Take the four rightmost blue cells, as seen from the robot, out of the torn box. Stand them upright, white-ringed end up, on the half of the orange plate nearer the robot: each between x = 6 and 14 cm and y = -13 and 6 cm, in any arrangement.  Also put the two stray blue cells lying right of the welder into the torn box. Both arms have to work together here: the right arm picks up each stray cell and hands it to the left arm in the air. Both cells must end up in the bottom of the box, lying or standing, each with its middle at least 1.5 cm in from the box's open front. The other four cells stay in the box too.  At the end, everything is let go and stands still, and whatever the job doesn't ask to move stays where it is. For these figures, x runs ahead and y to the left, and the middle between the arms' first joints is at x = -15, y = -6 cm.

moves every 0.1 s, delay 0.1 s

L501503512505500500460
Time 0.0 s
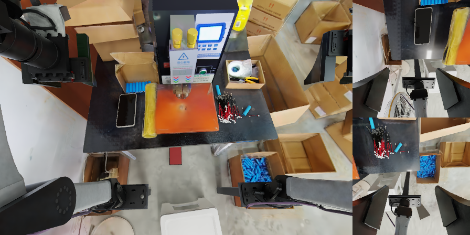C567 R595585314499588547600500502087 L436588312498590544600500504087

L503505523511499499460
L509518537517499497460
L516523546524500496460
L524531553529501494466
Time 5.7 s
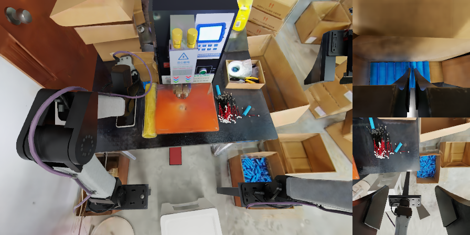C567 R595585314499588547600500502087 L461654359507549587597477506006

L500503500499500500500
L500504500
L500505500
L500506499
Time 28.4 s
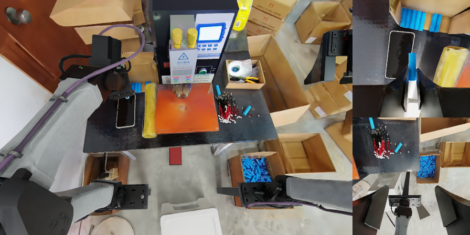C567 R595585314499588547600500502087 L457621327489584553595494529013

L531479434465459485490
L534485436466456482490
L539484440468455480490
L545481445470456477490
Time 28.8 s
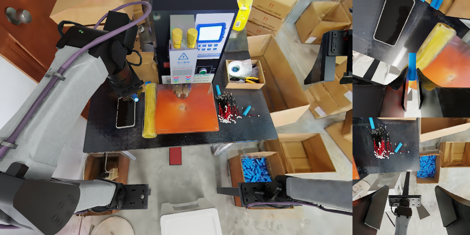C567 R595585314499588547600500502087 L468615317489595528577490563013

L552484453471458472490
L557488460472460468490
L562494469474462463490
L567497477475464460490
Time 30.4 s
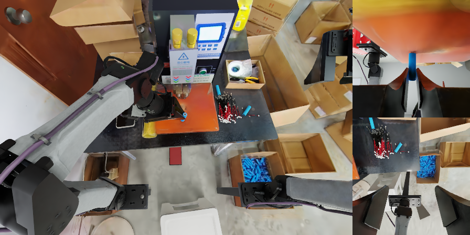C567 R595585314499588547600500502087 L505625304547588500504498600013

L503489487496501496490
L502491489496501497490
L500496491496500499490
L500499494497500500490
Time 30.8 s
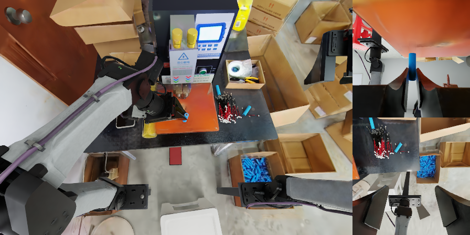C567 R595585314499588547600500502087 L507622302551586498505500600013

L499500497
hold
hold
hold
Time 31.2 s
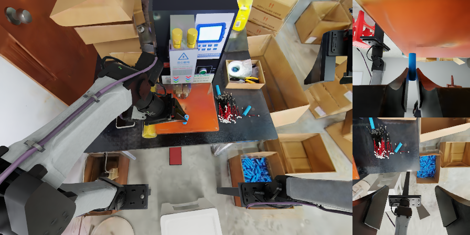C567 R595585314499588547600500502087 L507622300551586496505502600013

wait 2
L500503502
L500506502
L500506502
L500508502
L500509503
L500510503
L501510505
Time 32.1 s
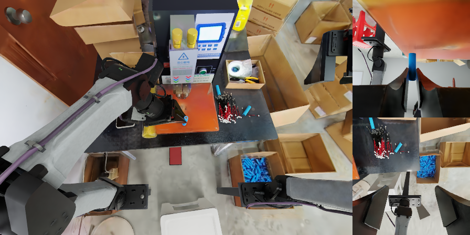C567 R595585314499588547600500502087 L506623299550586495505503600013

L501510505
L501509506
L501510506
L501510506
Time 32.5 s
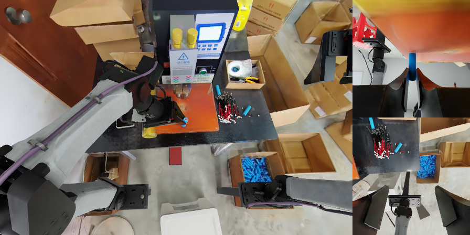C567 R595585314499588547600500502087 L506625299550586494505504600013

L501510506
L501511506
L501512505
L500500500500500500490
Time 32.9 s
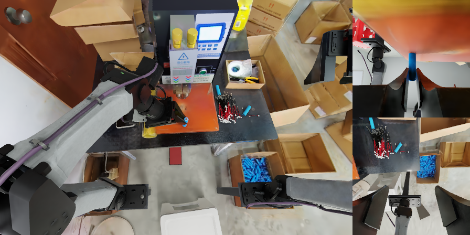C567 R595585314499588547600500502087 L507625300552585495505502600013

L500500500
hold
hold
L500501500500500500517
L500501500500500500517
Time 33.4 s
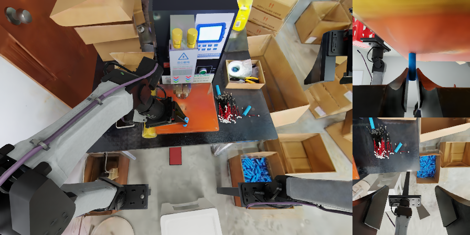C567 R595585314499588547600500502087 L507625300552585495505502600014

L500500500500500500516
L500500500
L500500500
L500500501
hold
L496496496499501502500
L492492492498503503500
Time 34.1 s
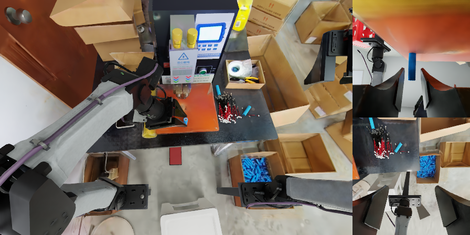C567 R595585314499588547600500502087 L507626299552585495505503600030

L479486490501510510500
L468481491504516516500
L452485494509526525500
L438494497511533534500
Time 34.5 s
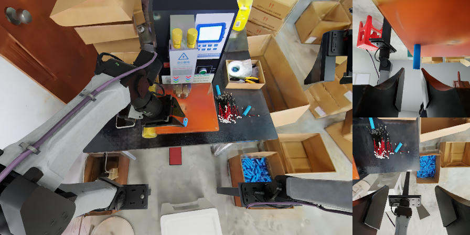C567 R595585314499588547600500502087 L502617298544590494517498599030

L432504501512537539500
L431508505512539541500
L433509514514540538500
L435507524517541536500
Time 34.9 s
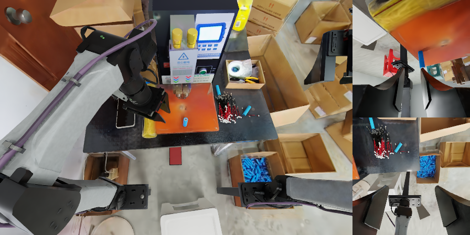C567 R595585314499588547600500502087 L487614300514599501550492586030

L438508536520543533500
L441508545523545530500
L445507558528545526500
L448506567531545524500
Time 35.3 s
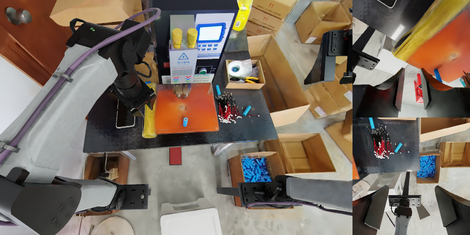C567 R595585314499588547600500502087 L473616308495598518582493557030

L454506572536540521500
L461504579541535518500
L471509582545527514500
L480510587548521510500
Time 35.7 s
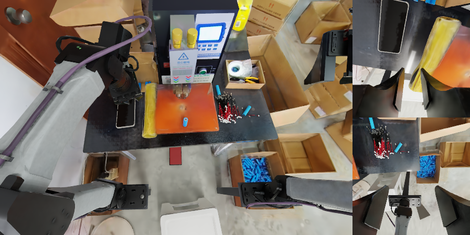C567 R595585314499588547600500502087 L461623322494588547597493524030

L489512585549515506500
L494510584550511502500
L497506576547506500500
L498505570545503499500
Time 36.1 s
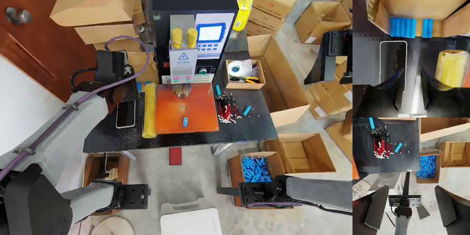C567 R595585314499588547600500502087 L458635337499569573599490510030

L499510559537501500500
L498512547531499500500
L497506535523499500500
L497504525517499501500
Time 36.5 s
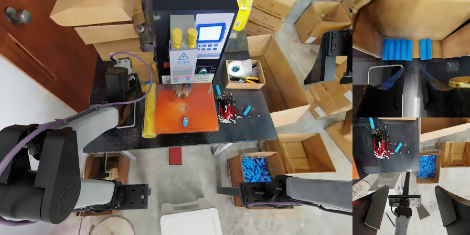C567 R595585314499588547600500502087 L459647347501554584599487507030

L496496519513499501500
L495494515511499501500
L495494512509499502500
L495496510507499502500
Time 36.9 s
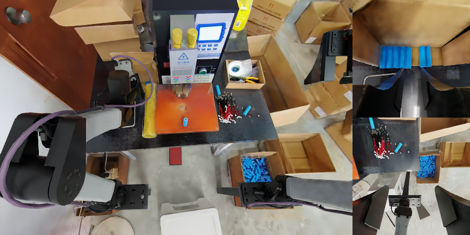C567 R595585314499588547600500502087 L459647349502548588599486506030

L495498508506499502500
L495499507506499502500
L495498507505498502500
L495495507505498501500
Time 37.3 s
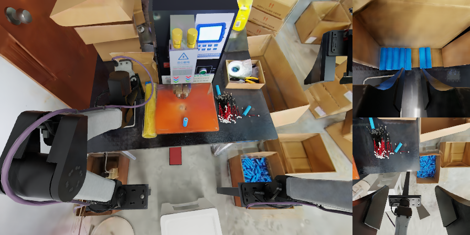C567 R595585314499588547600500502087 L459648350502548588599487505030

L496491507506498500500
L497492506505499500500
L497495503
L498499501
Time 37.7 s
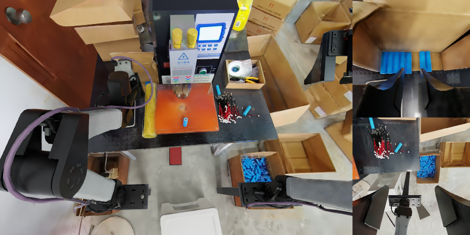C567 R595585314499588547600500502087 L459646352501543590599487505030

hold
L500502499
L500502499
L500502499
L500502499
L500502499
L500502499
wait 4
L500507501497499500488
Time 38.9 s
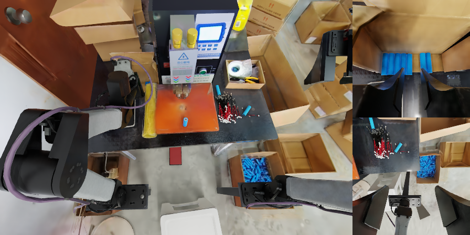C567 R595585314499588547600500502087 L458646352501543590599487505030

L500513503496499500488
L500517506495500500492
L501514509496500500500
L501507511498500500500
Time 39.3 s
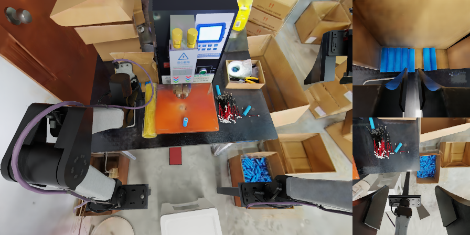C567 R595585314499588547600500502087 L458652351500548588599488506018

L501503511
L501505508498500500500
L501506506
L503506506
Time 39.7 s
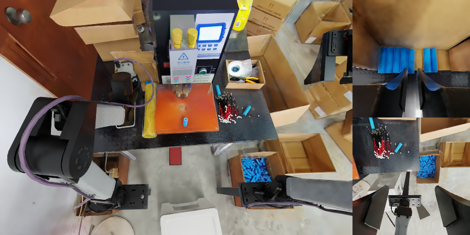C567 R595585314499588547600500502087 L458653353500548588599488506018

L504507505497501500500
L506508506497501500500
L507509505497502500500
L508509504497502500500
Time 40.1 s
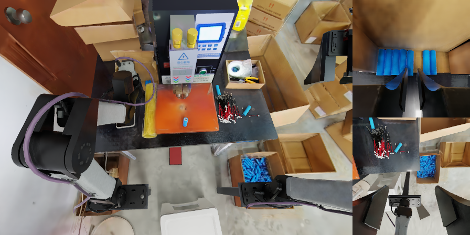C567 R595585314499588547600500502087 L458654355500548588599488506018

L507509503496502500500
L507509501496502500500
L507509501496502500500
L507509500496502500500
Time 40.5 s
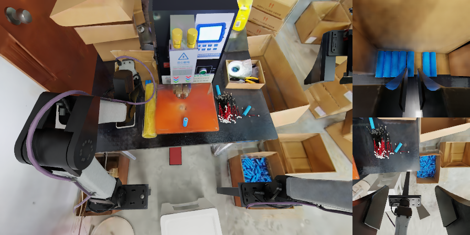C567 R595585314499588547600500502087 L459654356500548588599488506018

L506507500496502500500
L504501501
L504500502
L504500501
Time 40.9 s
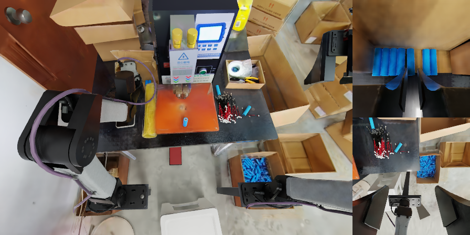C567 R595585314499588547600500502087 L459656356500550587599489506018

L504500501
L503500500
L503500500
L502500501
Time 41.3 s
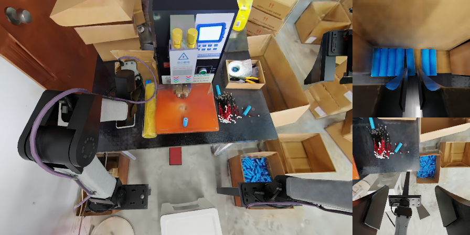C567 R595585314499588547600500502087 L460656356501551586599489506018

hold
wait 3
L501499500501500500482
L501499500501500500482
L501499500501500500486
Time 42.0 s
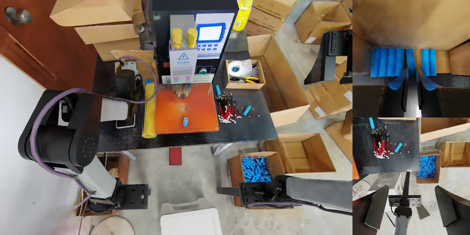C567 R595585314499588547600500502087 L460656356501551586599489506014

L500499500501500500486
L500499500501500500486
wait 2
L500497497
L499495494
L493492482496500502490
L488490471491501505490
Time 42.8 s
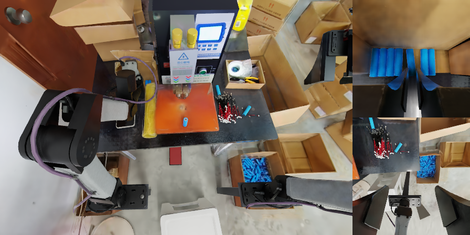C567 R595585314499588547600500502087 L460656356501551586599489505014

L482479455482500506490
L477469447475499507490
L478459442472495505490
L479454442470492505490
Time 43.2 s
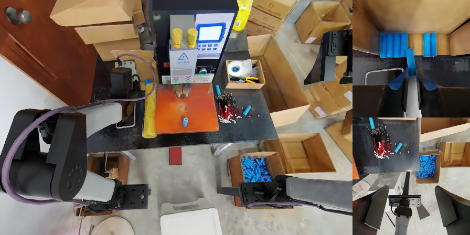C567 R595585314499588547600500502087 L457647345499564577600495505014

L484455435467488503490
L486459427465484502490
L492460422464478499490
L498458419465473497490
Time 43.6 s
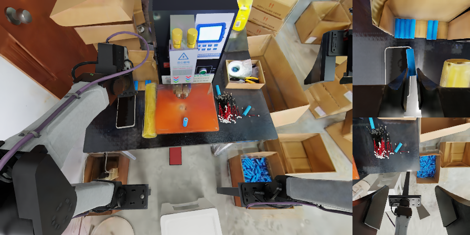C567 R595585314499588547600500502087 L456631334493581558599497515014

L507459423467466492490
L512463428468460489490
L518474433468456486490
L523482437467454483490
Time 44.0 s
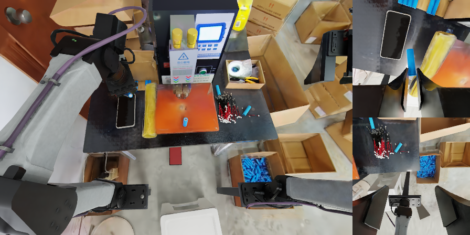C567 R595585314499588547600500502087 L462615321491593537589491544014

L531486443468454479490
L537485449471455476490
L546489459473458471490
L552492467474460467490
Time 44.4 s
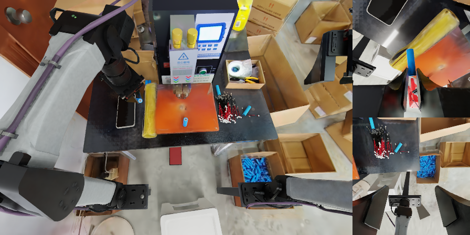C567 R595585314499588547600500502087 L473612312502599515563487577014

L557498476475462464490
L561505480475464462490
L557511481476469465490
L553508484481472467490
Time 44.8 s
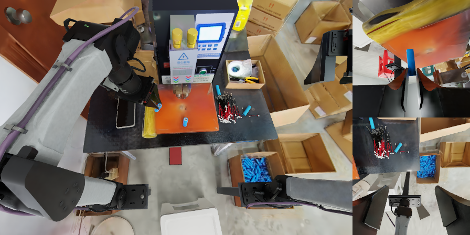C567 R595585314499588547600500502087 L489617307531595498530492595014

L538502486487479476490
L525499486492486484490
L515498489495492490490
L510501487495495494490
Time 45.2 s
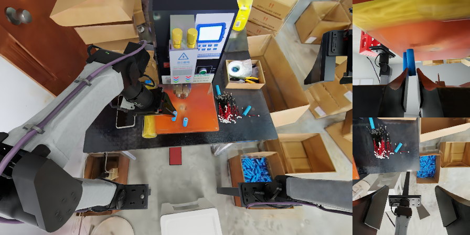C567 R595585314499588547600500502087 L498622305547588496515497599014

L506501486495497496490
L503500486496498497490
L500500486495498498490
L498500486495498500490
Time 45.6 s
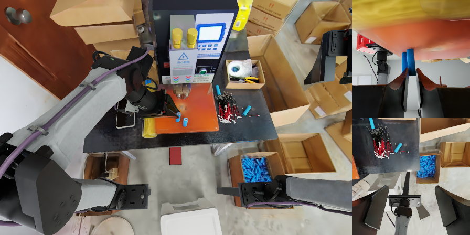C567 R595585314499588547600500502087 L501623305550587496514497599014

L497500486495498500490
L496500486495498501490
L496500486495498501490
L495499486495498501490
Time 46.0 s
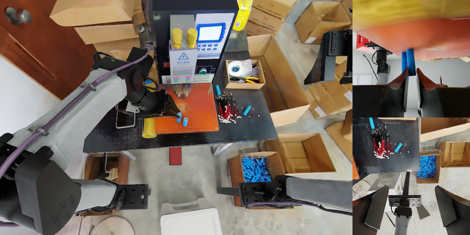C567 R595585314499588547600500502087 L501623304551586496514497599014

L496500487495498501490
L496499490495499501490
L497499492496499501490
L497499494497499501490
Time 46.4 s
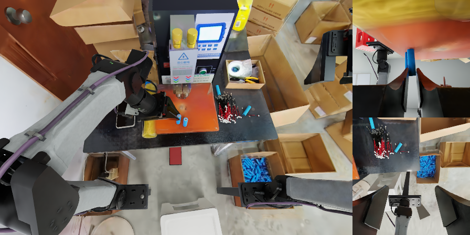C567 R595585314499588547600500502087 L501623302551586494512499599014

L498499496
L499499499
L499499501
L500499502
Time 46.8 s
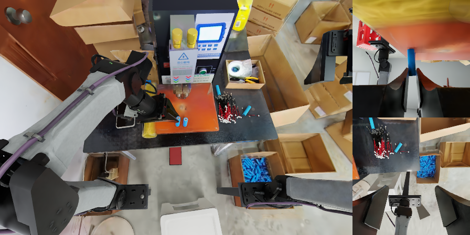C567 R595585314499588547600500502087 L500623301550586492512502599014

L500499502
L500499502
L500500502
L500500502
L500500502
L500500502
L500500502
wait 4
L501500502501500500518
L501500501501501500518
L500500502501500500516
hold
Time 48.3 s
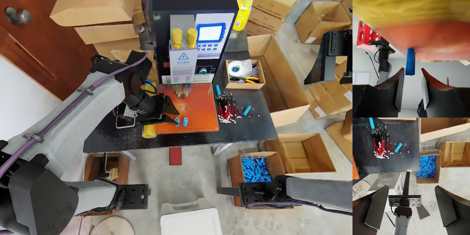C567 R595585314499588547600500502087 L500623301550586493512502599031

hold
hold
hold
L497495496499502501500
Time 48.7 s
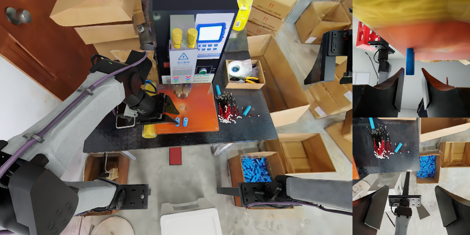C567 R595585314499588547600500502087 L500623301550587493512501599031

L493491491497503503500
L480485489499509509500
L468479488502516516500
L452481491507525525500
L439488491508533533500
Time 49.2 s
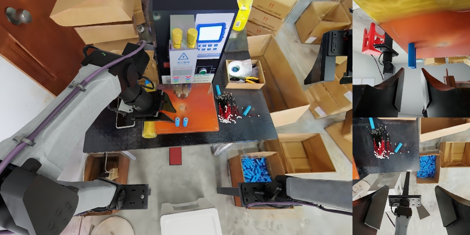C567 R595585314499588547600500502087 L494616301540592496522494597031

L435497495509537537500
L435501500509539538500
L439504509512541535500
L444503518515542532500
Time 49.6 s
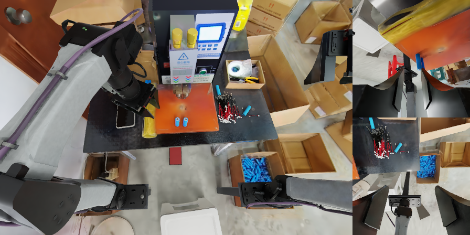C567 R595585314499588547600500502087 L479613303510599505556490582031

L450505529518545528500
L457504540523547524500
L463505549526548521500
L467505554529548519500
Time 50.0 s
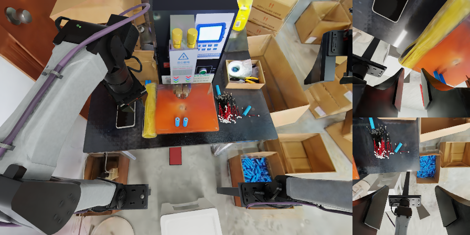C567 R595585314499588547600500502087 L467616310494597522586494550031

L474505560532545515500
L480504566536541512500
L489506571539536507500
L499506575541534503500
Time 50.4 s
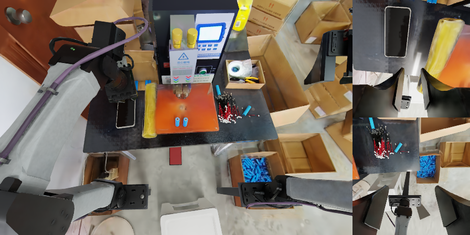C567 R595585314499588547600500502087 L459621321496589545598496517031

L507508577542530498500
L511508577543526495500
L513507573541520493500
L513508570539516493500
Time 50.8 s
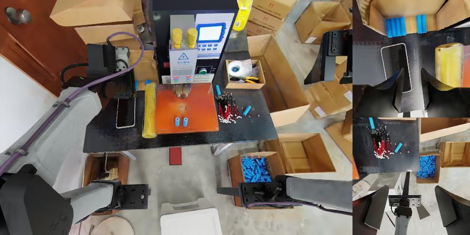C567 R595585314499588547600500502087 L458632338513570571599492490031

L515511564534510493500
L515510557531506492500
L514508549526503492500
L513508542522501491500
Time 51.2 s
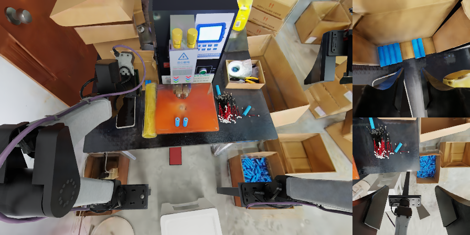C567 R595585314499588547600500502087 L460644350520553582598490483031

L511507531516501493500
L510508520510502495500
L508501514508502497500
L508497511507503497500
